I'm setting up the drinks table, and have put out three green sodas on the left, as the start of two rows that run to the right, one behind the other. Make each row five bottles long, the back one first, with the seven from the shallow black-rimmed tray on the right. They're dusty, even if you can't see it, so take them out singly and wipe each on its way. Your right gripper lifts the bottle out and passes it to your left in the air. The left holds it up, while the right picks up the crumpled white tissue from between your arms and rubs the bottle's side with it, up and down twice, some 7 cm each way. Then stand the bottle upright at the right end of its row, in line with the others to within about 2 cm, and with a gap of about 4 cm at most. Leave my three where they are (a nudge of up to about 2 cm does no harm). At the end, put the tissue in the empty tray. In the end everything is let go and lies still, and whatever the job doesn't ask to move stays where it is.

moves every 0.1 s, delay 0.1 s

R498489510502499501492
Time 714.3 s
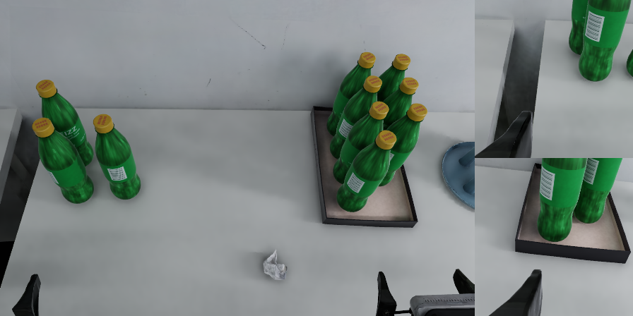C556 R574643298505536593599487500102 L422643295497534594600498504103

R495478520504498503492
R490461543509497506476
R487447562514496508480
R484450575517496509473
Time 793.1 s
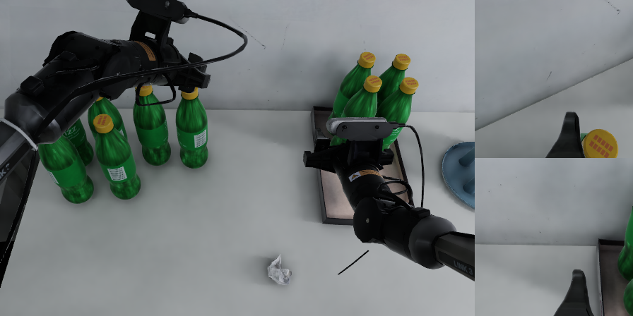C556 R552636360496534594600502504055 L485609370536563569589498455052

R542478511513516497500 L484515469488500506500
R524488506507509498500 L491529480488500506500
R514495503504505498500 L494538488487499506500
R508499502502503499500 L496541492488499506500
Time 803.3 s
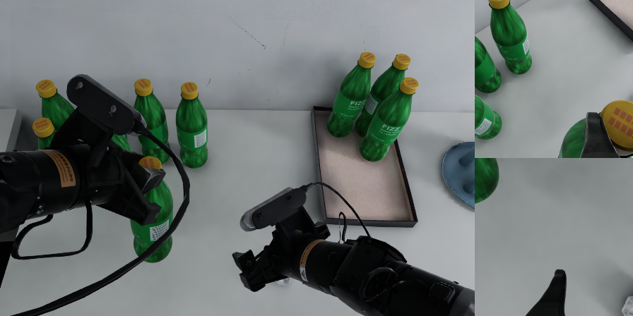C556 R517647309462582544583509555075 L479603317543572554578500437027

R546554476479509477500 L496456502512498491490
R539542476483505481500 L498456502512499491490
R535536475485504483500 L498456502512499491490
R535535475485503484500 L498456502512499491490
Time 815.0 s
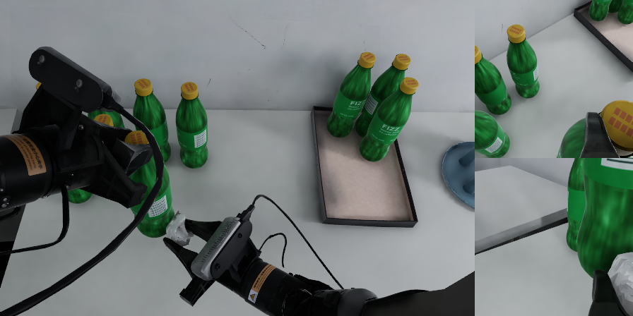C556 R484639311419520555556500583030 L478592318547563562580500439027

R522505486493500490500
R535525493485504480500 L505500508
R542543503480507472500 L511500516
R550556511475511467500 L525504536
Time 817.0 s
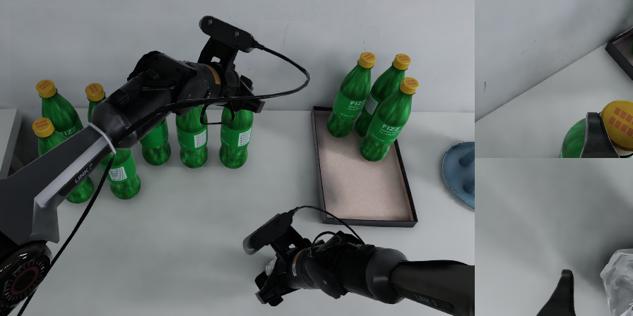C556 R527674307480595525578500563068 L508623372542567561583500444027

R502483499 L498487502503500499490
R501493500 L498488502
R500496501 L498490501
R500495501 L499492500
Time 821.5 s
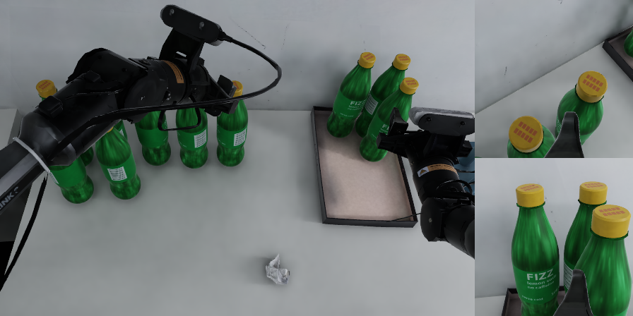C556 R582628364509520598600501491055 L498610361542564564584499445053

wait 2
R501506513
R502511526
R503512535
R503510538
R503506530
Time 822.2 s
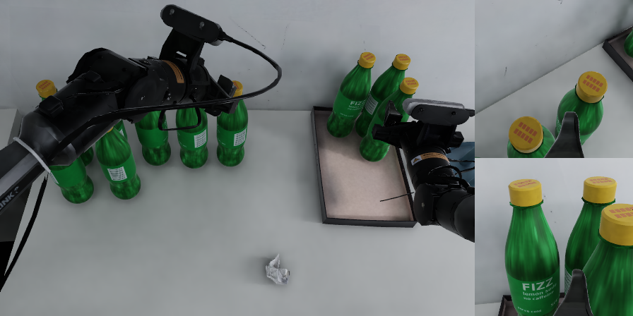C556 R583632374508520598600501491055 L498610361542564564584499445053

R502504522
R502503511499501500493
R501503505499500500493
R501503501499500500460
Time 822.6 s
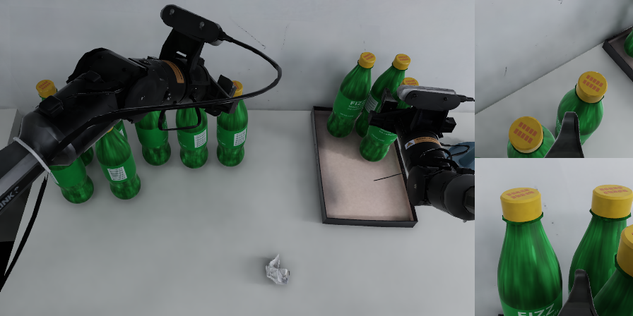C556 R583633380508519598600501492050 L498610361542564564584499445053

R501504500498500500460
R501504499498501500462
R500503499498501500463
R501503499498500500463
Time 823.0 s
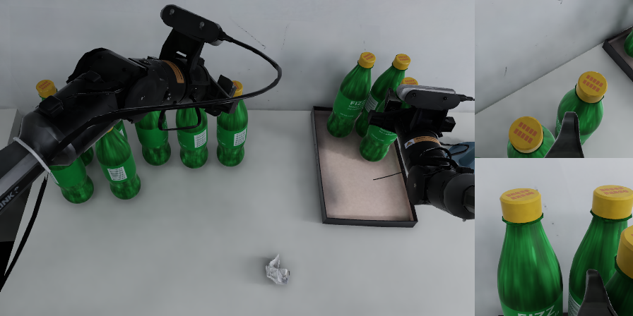C556 R583633380508519598600501492038 L498610361542564564584499445053

R501490499 L501496494
R499476498 L502493488500501500500
R499452497 L503487478500503500500
R498427497 L505482467499505500500
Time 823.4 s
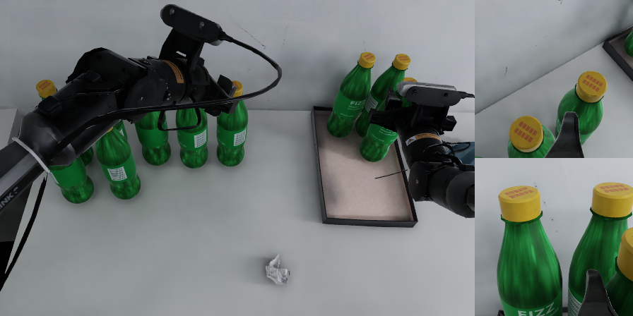C556 R583633380508525596600501491038 L498610361542564564583499445053

R488410491506498499490 L505480460499506500500
R479394486513496499490 L504481458499506501500
R462402474518492499490 L503483458498506501500
R449418463520488500490 L502485458498506501500
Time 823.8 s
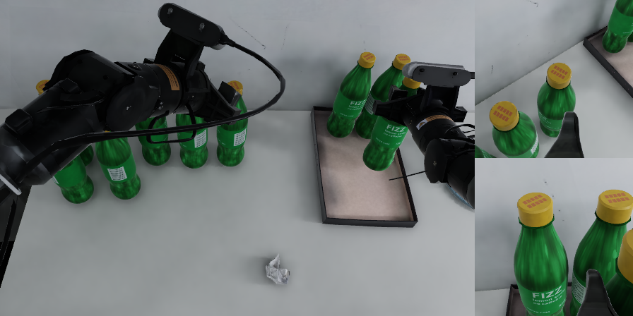C556 R579624374506538592600500494038 L500602350546564561580499440053

R442436454519485501490 L500486458498506502500
R440451450516484502490 L499486457498506502500
R440455449515483502490 L497487457498506502500
R441453450515482503490 L495488457498506501500
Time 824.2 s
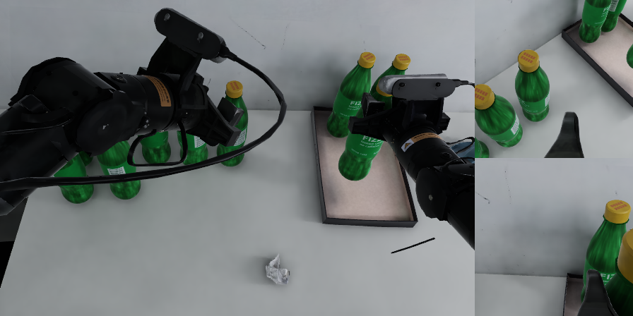C556 R560616359490536593599500511038 L500596337550565558576499435053

R441450450516480504490 L493489457498506501500
R441449451517479505490 L493490457498506502500
R441451450517478506490 L492491457498507502500
R441453450516477507490 L490492458498507502500
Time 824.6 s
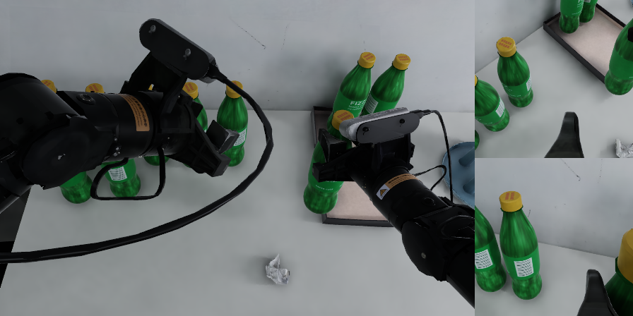C556 R537615338465535587593500537038 L498590323553566553571499430053

R440454449515476508490 L488493458498506502500
R440454449513476509490 L488494457498506502500
R441454449513475510490 L486495457498507502500
R441454449512475511490 L484496459498507502500
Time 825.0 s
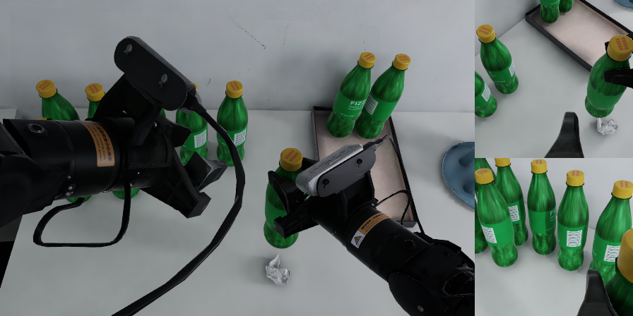C556 R519614322444535575580501560038 L496587311556567549566499425053

R443455451512476512490 L483498461499506502500
R445455453511477512490 L483499461499506502500
R457455465510483513490 L486501470499505502500
R467453477510489514490 L488502478498504501500
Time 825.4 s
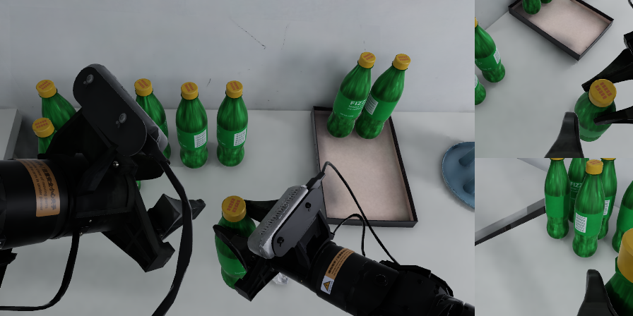C556 R501615304424536555559501581038 L491584299559567545561499421053

R481451492510495515490 L492503487
R489450501511499515490 L496505492
R494449506510501516490 L498505495
R495449507511501516490 L498505496
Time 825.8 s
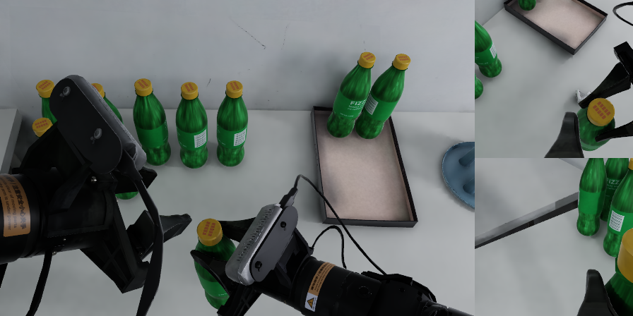C556 R496616298420537548552501586038 L489584296559567544560499420053

R495449507510502516490 L498504496
R495449507510502516490 L498504496
R496454506510501514490 L499503497
R498464504507501512490 L499502498
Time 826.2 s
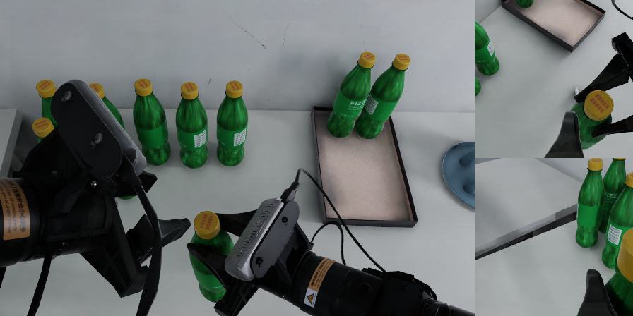C556 R495611299419531549552501585038 L488585295560568543559499419053

R500477502505501508490
R501489501502500504490
R501496500
hold
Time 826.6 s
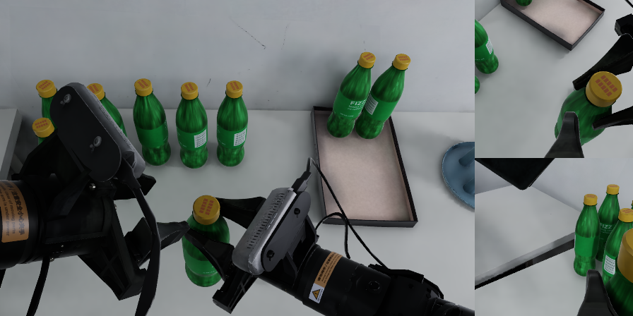C556 R494604300417522551553500585038 L488585295560568542559499419053

hold
hold
hold
hold
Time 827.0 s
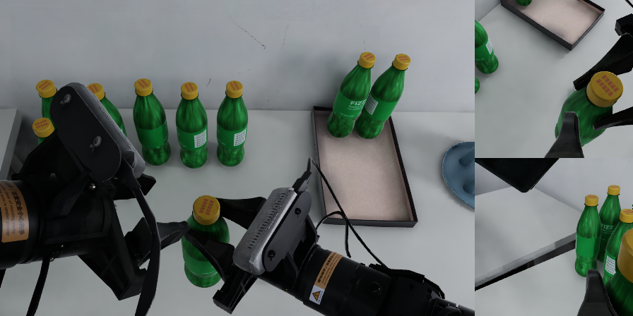C556 R494603300417522551552501585038 L488585295560568542559499419053

hold
hold
hold
L510509505499500502500
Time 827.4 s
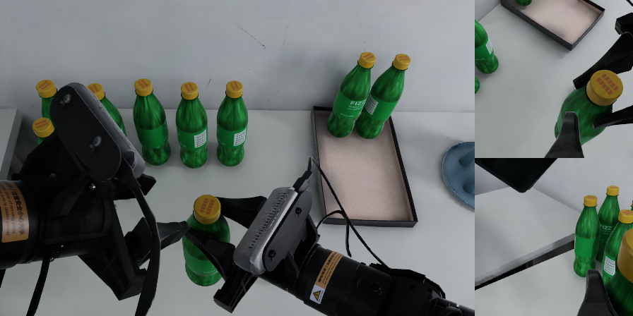C556 R494603300417522551553501585038 L488585295560568542559499419053

L521519510498500503500
L528527515498500503500
L532531520
L526525518
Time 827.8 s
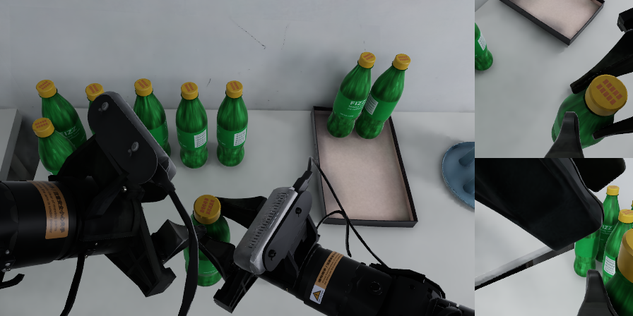C556 R494603300417522551553501585038 L493591297558571540558498419053

L520517514
L513508509
L508503506
L506502505501500500460
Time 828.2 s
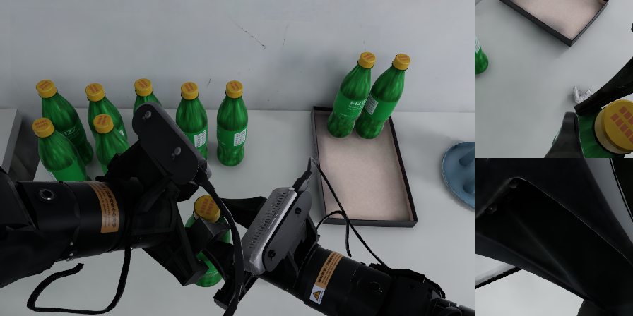C556 R494604300417522551553501585038 L498597300557572540559498419053

L505501504501500500460
L505501504501500500462
L505500504501500500473
L504500503501500499473
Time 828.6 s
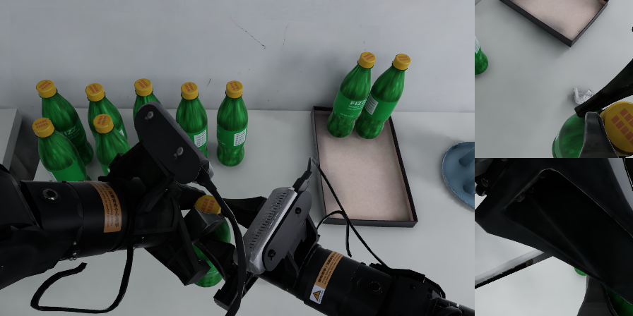C556 R495604300417523551553501585038 L498597301557572540559499419028

L504500503501500499473
R499510499499500497490 L505492503503500496490
R500521498496500493490 L507484504505500494490
R502531497494500490533 L508477505506500491490
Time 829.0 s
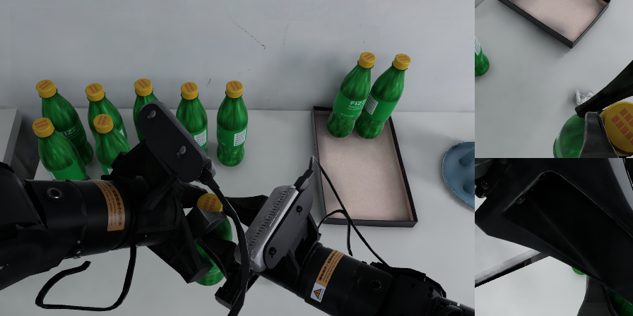C556 R495604301418523552553501585038 L499597301557571540559499419028

R503541495492499487533 L509469505508500489490
R503543494491499486534 L508467505508500488490
R504551493490499484514 L507461504509500486490
R518548481489498484500 L502460505509499487490
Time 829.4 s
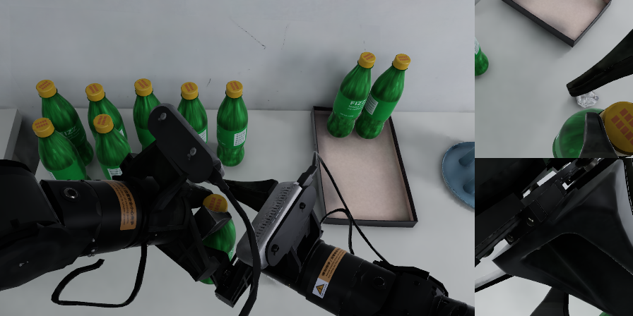C556 R495601301418521553554500584074 L500599302556572540559499419028

R531545469489496484500 L498461507508498488490
R536564476481501479500 L489463513507495489490
R534584490474508474500 L481464518506492491490
R527609504466514468500 L469466525505488492490
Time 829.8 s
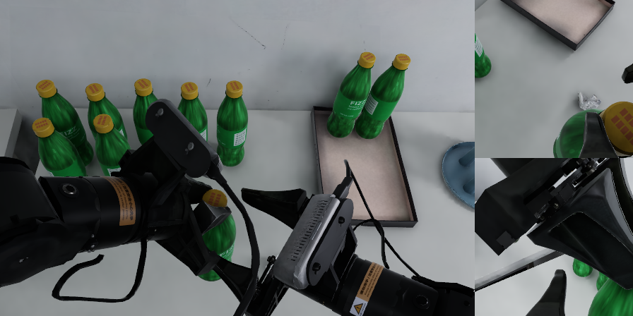C556 R502600296417523551553503585075 L499599304556572542561499421028

R527621514461519464500 L461467528503486493490
R532623517461523463500 L457466527503485494490
R538622514460524462500 L455465524503485494490
R546616508461526463500 L465464517505488494490
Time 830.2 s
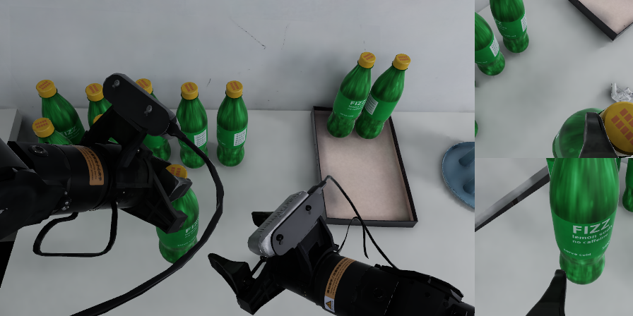C556 R506622301434555551568515572075 L486601314545576546574497432028

R552607503463527464500 L475464511506492493490
R558600496465528465500 L487464505508496492490
R563594491467528465500 L495464501509499491490
R559578486473523468500 L500464500509500491490
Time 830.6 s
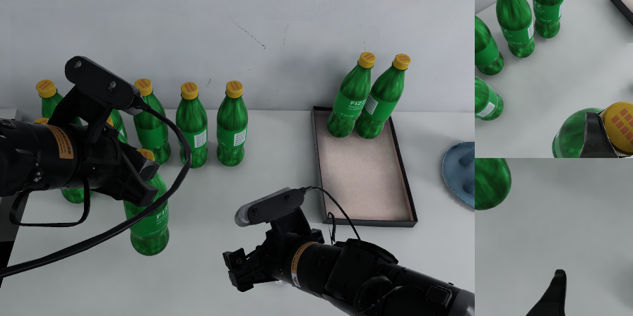C556 R514647307465584542589515542075 L477601318539579548580497440028

R554563483477518472500 L501464499509500491490
R545546481483511477500 L500464499510500492490
R540537480486507481500 L500464500510500492490
R537533479488504482500 L500468500509500493490
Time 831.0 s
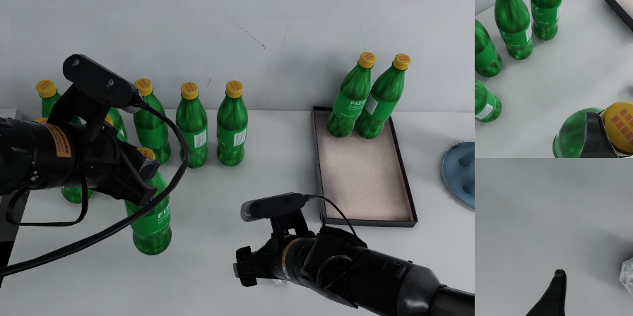C556 R519655308478590537595511530075 L478599317541577548580496440028

R536532479488503482500 L500477500506500495490
R536532479488503483500 L501488501504500497490
R536532479488503483500 L501496502
R532528481489503485500
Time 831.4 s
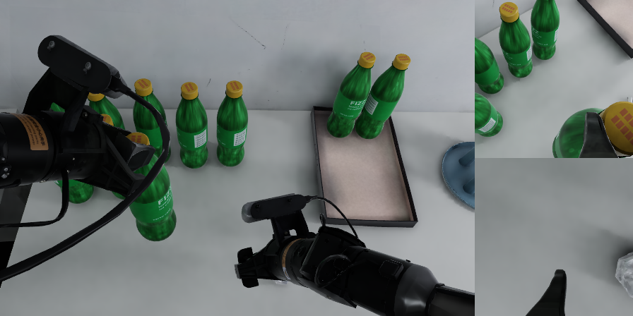C556 R521657307481592535595508529075 L478592317544572553579496439028

R525520485492502488500
R516511490495502492500
R509505494497501496500
R504501497
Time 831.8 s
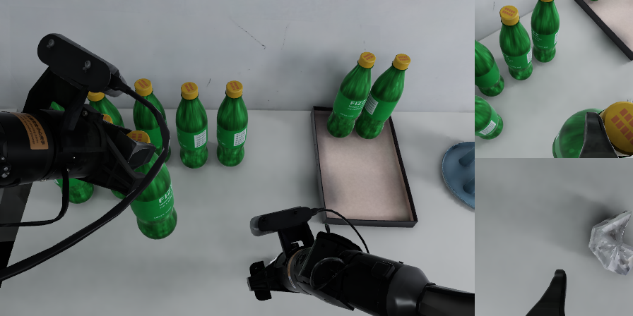C556 R527662303492595529596500526075 L478591317545572554579496439028

hold
hold
hold
hold
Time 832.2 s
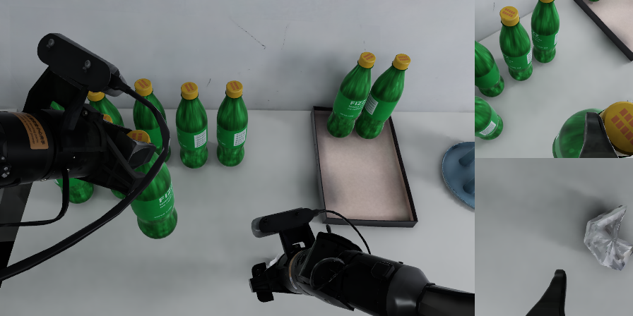C556 R528662303493596528597499526075 L478591318545571554579496439028

hold
R500509505500501500495
R500518509501501500495
R498530514501501500490
R495537517502501501492
R494531514
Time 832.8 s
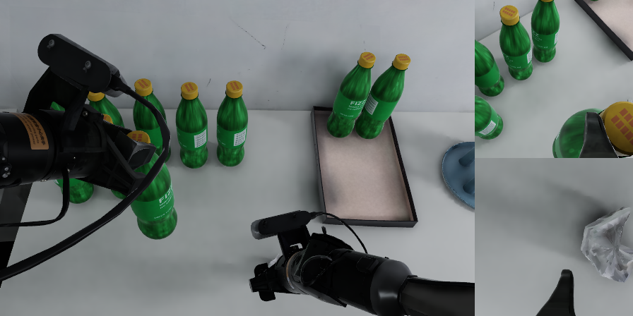C556 R529669305496596527597497525066 L478591317545572554579496439028

R494523510501500503500
R495512506501499503500
R496506504
R497502503501499502495
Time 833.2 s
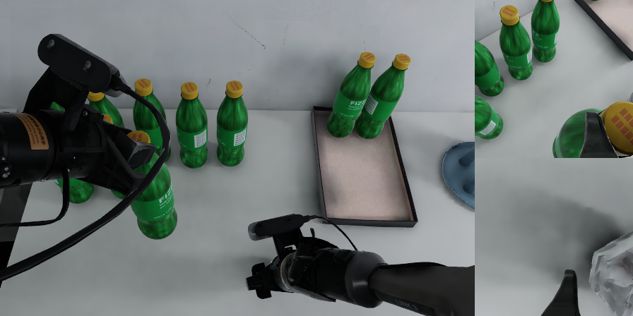C556 R528677307495596527597498525064 L478591317545572554579496439028

R497501503501500501495
R497501502501500501490
R497501502501500501490
R497500502501500501490
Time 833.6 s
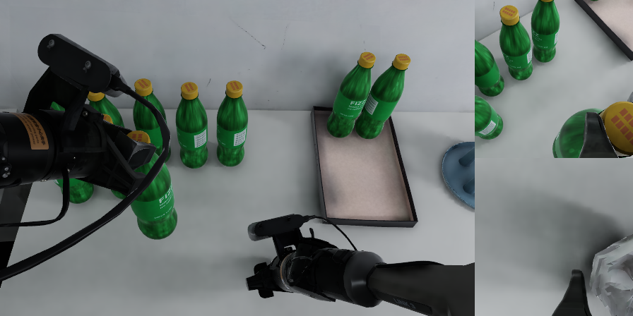C556 R528677308495596527597498525054 L478591317545572554579496439028

R498500501501499501490
R498500500500499501490
R499500500500500500490
R500500500500500500490
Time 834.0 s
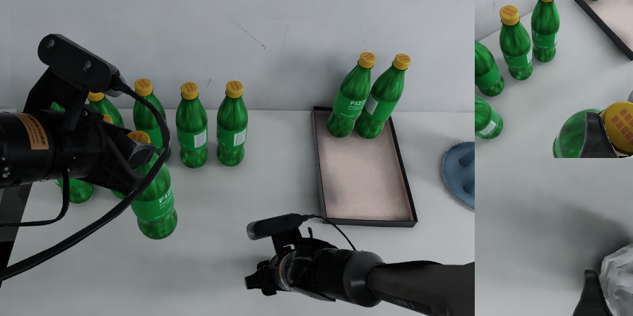C556 R527677308494596528597499525039 L478591317545572554579496439028

R501500499500500500490
R500500500500500500490
R500500500500500500495
R500500500500500500490
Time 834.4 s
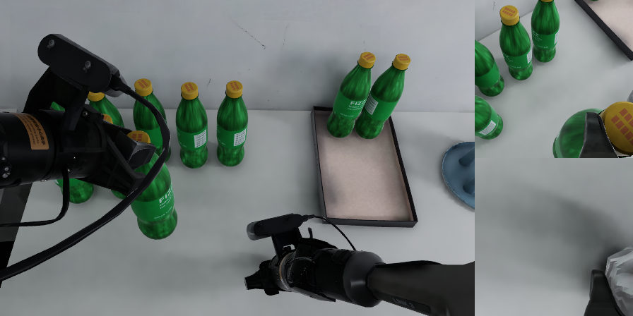C556 R527677308494596528597499525033 L478591317545572554579496439028

R500500500500500500495
R500500500500500500495
R499486500500500500495
R498472500500500500505
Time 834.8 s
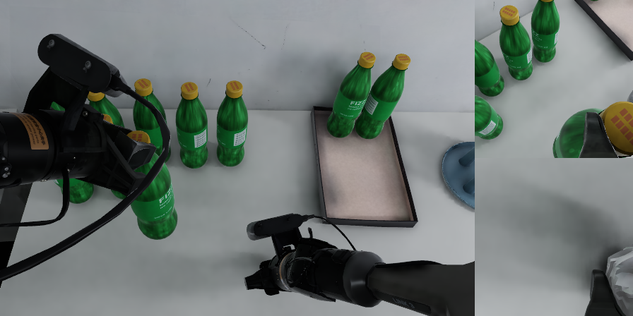C556 R527677308494596528597499525032 L478591318545572554579496439028

R475470498505488510500
R453475495510477519500
R438474495518470527500
R433469495524468530500
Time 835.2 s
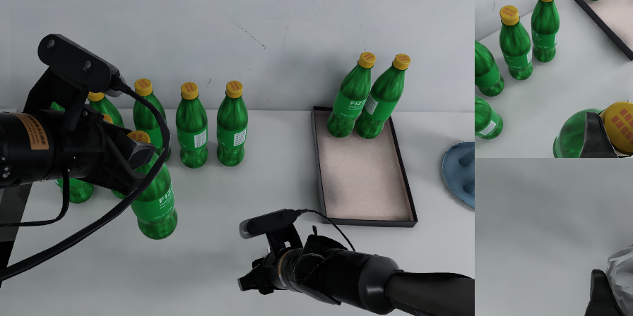C556 R520670307479593531592508539032 L478591318545572554579496439028

R439458496530471530500
R445449496534474529500
R459439499539479528500
R469432501541484527500
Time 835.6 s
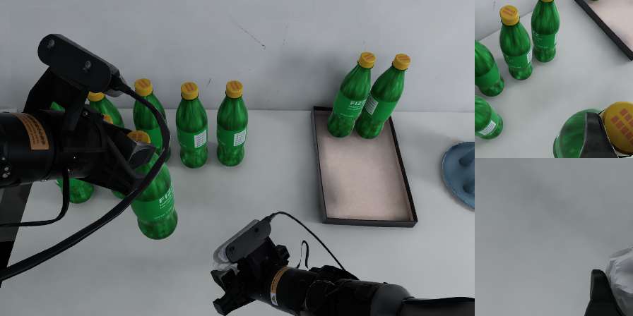C556 R501659304440568542569517571032 L478591318545572554579496439028

R474438506537490523500
R476446510531495519500
R474464516521498515500
R472480519513500511500
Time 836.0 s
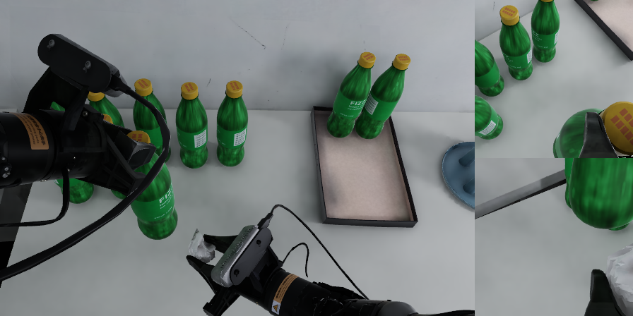C556 R492643306421533552556503583032 L478591318545572554579496439028

R475487517508500508500
R480489513505500507500
R488491508504500505500
R493492505503500503500
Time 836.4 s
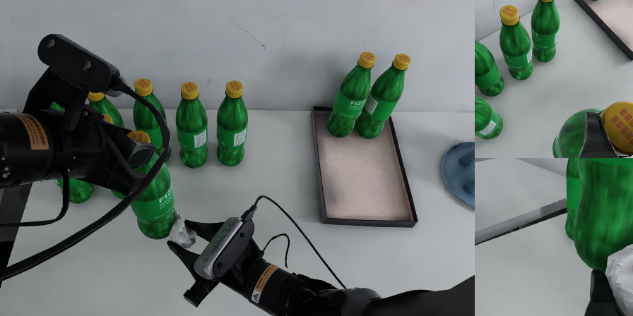C556 R484641311419523554556501583032 L478591318545572554579496439028

R496492503502500503500
R496492502502500503500
R497492502502500503500
R497492502502500502500
